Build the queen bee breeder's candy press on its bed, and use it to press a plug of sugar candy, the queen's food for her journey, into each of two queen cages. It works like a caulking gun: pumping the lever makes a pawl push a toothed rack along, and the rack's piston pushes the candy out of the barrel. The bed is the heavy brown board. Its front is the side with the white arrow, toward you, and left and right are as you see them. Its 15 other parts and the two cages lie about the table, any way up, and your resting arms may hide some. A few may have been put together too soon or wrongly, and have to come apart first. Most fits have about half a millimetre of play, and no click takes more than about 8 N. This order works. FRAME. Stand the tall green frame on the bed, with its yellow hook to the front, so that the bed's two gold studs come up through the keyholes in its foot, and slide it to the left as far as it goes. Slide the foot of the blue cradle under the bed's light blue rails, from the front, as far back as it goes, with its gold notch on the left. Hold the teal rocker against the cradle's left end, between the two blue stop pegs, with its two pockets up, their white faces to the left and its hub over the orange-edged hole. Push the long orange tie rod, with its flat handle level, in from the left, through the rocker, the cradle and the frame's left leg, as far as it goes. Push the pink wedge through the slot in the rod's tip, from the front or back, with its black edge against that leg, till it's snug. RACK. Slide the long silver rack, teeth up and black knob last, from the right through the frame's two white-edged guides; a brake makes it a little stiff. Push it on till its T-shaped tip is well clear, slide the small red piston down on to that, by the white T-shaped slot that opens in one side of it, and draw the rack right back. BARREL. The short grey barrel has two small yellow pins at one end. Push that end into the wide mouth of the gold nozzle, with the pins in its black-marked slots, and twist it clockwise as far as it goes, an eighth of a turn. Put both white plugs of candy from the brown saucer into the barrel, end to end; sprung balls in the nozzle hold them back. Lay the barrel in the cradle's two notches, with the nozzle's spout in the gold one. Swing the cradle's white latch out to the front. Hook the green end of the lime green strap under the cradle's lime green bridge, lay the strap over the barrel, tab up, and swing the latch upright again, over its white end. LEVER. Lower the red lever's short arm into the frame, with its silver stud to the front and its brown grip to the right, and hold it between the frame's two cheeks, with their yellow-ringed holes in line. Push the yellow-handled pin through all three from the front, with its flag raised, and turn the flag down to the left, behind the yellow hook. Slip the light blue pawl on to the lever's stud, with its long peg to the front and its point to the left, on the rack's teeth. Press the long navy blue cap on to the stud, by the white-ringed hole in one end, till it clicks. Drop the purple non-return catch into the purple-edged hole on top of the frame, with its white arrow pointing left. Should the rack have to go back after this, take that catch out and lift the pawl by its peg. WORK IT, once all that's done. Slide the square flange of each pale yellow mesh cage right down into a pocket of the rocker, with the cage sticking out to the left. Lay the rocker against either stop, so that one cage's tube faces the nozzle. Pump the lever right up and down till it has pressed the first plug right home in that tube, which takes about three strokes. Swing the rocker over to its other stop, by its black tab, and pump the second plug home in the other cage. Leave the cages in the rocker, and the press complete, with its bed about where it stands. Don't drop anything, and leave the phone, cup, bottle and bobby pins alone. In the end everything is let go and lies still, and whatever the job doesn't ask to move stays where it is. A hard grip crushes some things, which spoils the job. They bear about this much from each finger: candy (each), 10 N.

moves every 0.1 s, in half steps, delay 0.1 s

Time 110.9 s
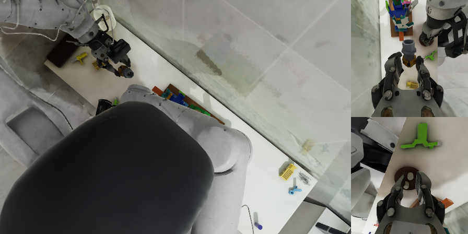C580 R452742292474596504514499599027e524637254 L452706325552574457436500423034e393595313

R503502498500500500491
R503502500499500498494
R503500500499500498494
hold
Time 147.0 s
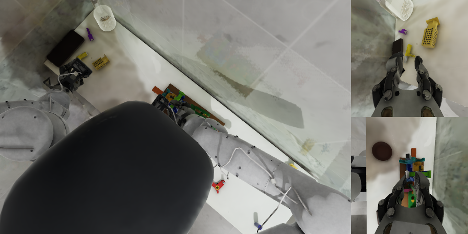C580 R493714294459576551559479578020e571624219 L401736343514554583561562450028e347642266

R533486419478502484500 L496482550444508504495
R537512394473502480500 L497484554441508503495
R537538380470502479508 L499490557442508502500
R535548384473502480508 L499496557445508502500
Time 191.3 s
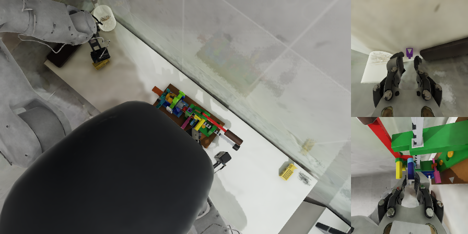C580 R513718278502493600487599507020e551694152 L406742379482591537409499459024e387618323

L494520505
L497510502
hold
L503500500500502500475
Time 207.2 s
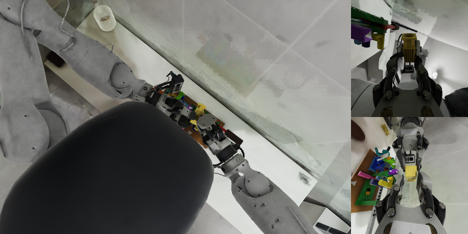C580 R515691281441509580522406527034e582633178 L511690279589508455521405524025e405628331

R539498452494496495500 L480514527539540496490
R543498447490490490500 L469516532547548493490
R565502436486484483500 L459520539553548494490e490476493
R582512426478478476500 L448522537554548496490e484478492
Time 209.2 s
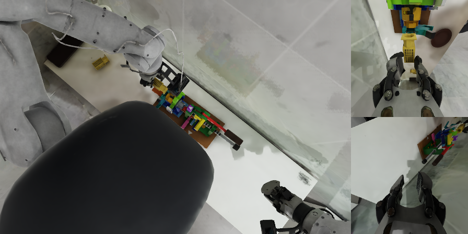C580 R568705228448574543473438574034e565610148 L477714318500600499441500419025e413605325

L500500497
hold
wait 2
L500506500
L500512500
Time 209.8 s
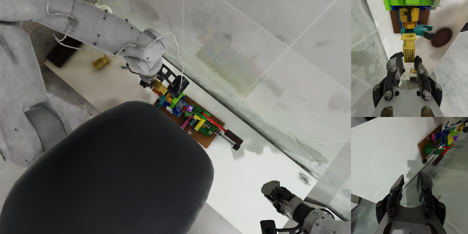C580 R568705227448574543473438574034e565609148 L477714318500600500441500419025e413605325

L502514499
L500514500
L500516500
L500520500
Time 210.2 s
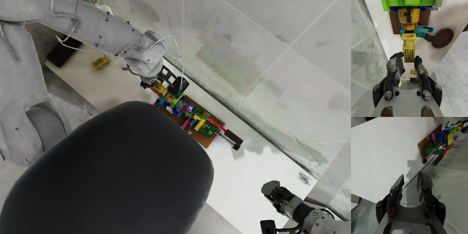C580 R568705227448574543473438574034e565609148 L477717318500600500441500420025e415606325

L500522500
L498524501
L498522501
L499518498
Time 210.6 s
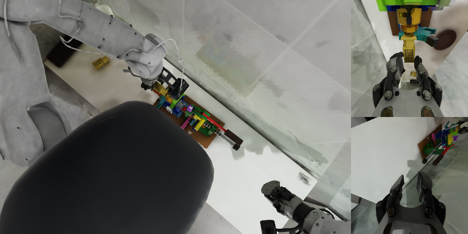C580 R568705227448574543473438574034e565609148 L477721318500600500441500420025e416608326

L500510500
L500506500
hold
hold
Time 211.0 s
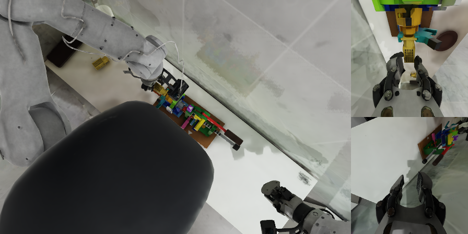C580 R568705227448574543473438574034e565609148 L477723318500600500441500419025e417608327

hold
hold
L500500500500500500514
L500500500500500500506
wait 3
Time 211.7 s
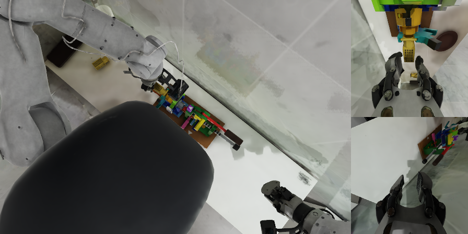C580 R568705227448574543473438574034e565609148 L477723318500600500441500419032e417608327

hold
L500478500
L500456500
L497446502499486496500
L494446505499470491500
L459468515499450478500
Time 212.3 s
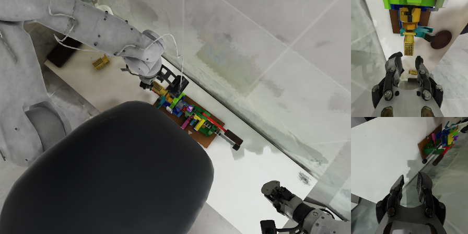C580 R568705227448574543473438574034e565609148 L476715318502600499447500415032e409607325

L429490521501436470500e315574475
L414508515497444472500e304616456
L421514510497458475500
L441514508499470481500
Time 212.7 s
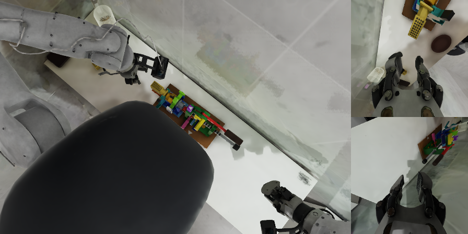C580 R568705227448574543473438574034e565609148 L462714323518598505484508402032e379622317

L464510498496480484500
L447514511500474480500
L422524522503464473500e429646315
L395538526501456470504e442582286
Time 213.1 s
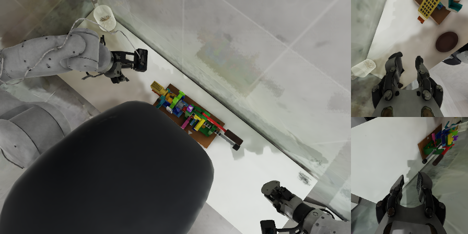C580 R568705227448574543473438574034e565609148 L451717326530595511503510401032e359656294

L375546531502456472500
L374552534503456470500
L375556535503456470500e513510350
L386558537504458468500e522508390
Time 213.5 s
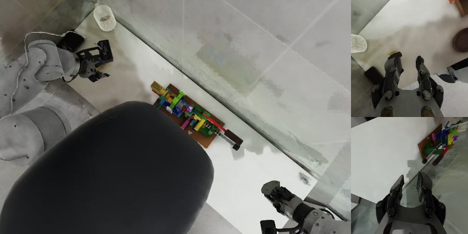C580 R568705227449574543473438574034e565609148 L428726334546585525534509406034e354668255

L395562539505458467500
L435552529505464469500
L475538520504474475500
L500518510502488486500e505506494
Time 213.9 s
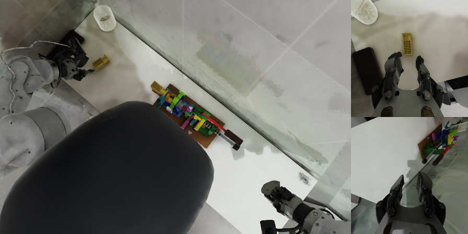C580 R568705227449574543473438574034e565609148 L412736341555572542558503419034e359673240

L501506502e495492504
hold
hold
hold
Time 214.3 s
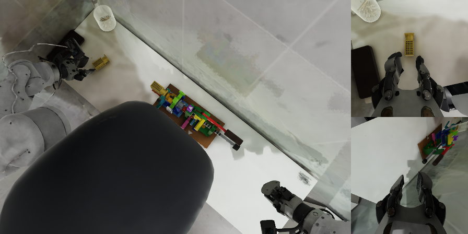C580 R568705227449574543473438574034e565609148 L412738342556570544561501421034e360674239

hold
L508508504
L515518511
L518518514
L515516514
L511514512
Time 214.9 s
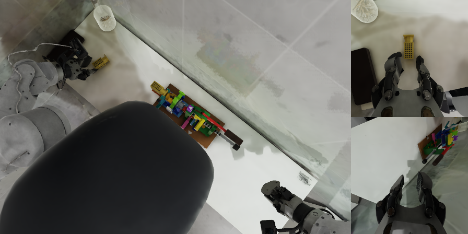C580 R568705227449574543473438574034e565609148 L414741343556570544561501421034e360676241

L509510509
L506504505e496498508
L502500503e495496506
L500500500500500500465
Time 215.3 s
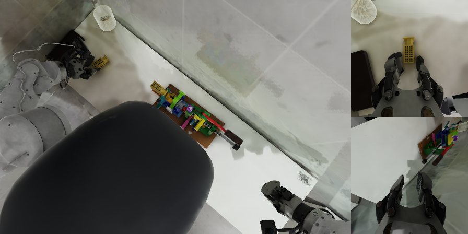C580 R568705227449574543473438574034e565609148 L416742345556570544561501421034e360677243

L500500500500500500465
L501500502500500500474
L501500502500500500474
L500500500500500500474
L500478500
L500456500502504499490
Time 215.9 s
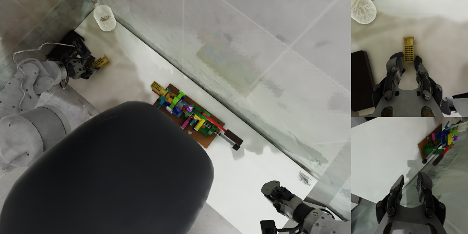C580 R568705227449574543473438574034e565609148 L416742345556570544561501421026e360676243

L520442480515528504490
L541444458523548508490
L563450437527556507490e473446497
L575458426532558507490e470436502
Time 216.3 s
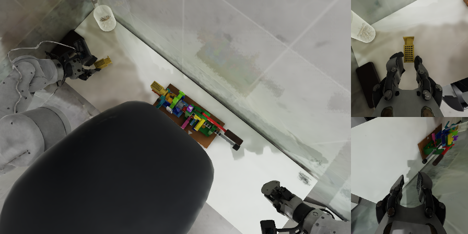C580 R568705227449574543473438574034e565609148 L422731339564566538541512410026e358671242

L585470412531558505490
L587472413530556501490
L591474415532554497490e476450522
L591478417535554497490e472446540
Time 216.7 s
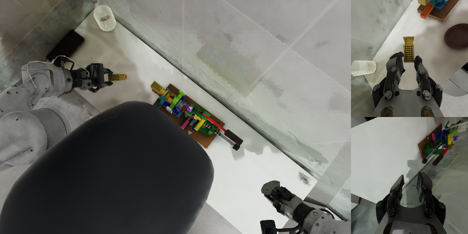C580 R568705227449574543473438574034e565609148 L439724324576560526502537407026e354662242

L591486410536556496490
L595486417539554492490
L587494433537548490490
L579498448535544487490e493502589
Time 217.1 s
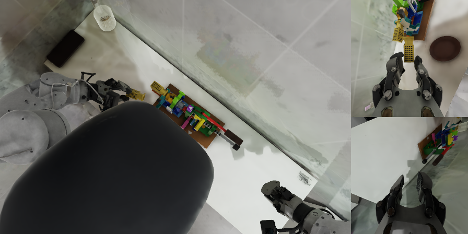C580 R568705227449574543473438574034e565609148 L457721308585552511471562428026e350657252

L555508473526532491490e496504584
L532514489518524494490
L516508501509512496490
L504504502
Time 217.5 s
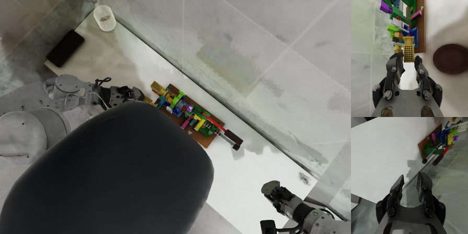C580 R568705227449574543473438574034e565609148 L467722303589546501462575447026e349658265

hold
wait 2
L502500503504500502490
L502502506507500500490
hold
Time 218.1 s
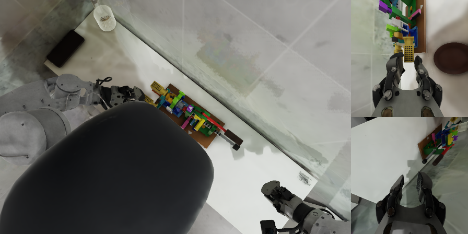C580 R568705227449574543473438574034e565609148 L467723304589546501461577449026e350659266

hold
L502502503
L504506505
L505508506
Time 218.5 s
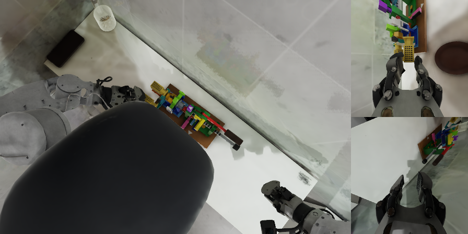C580 R568705227449574543473438574034e565609148 L468723304589545502462577450026e350659266

L505506506
L507508510
L509512513
L509514516
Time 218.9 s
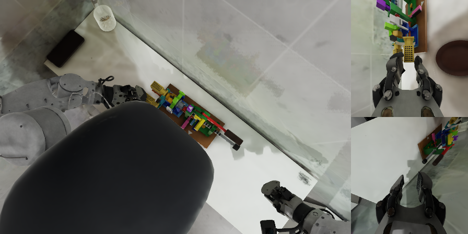C580 R568705227449574543473438574034e565609148 L469725305589545502462578450026e351661268

L509514516
L508512511
L507508510
L505504506e502500513
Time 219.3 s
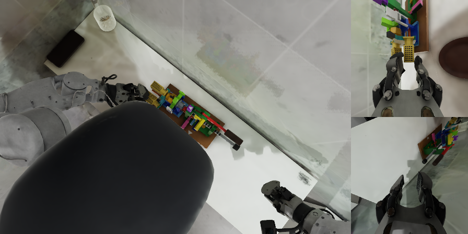C580 R568705227449574543473438574034e565609148 L471728308589545502462578450026e352663271

L501502504e501496512
hold
hold
hold
